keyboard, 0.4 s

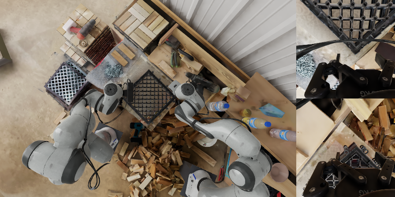R 205 1201 127, -1 100 0, -1 0 -100, 88. L -190 1197 128, 1 100 0, 0 0 -100, 88. Camera 1282, 0 100 9, 100 0 0

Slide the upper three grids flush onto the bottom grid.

R> d1 r54 L> r55
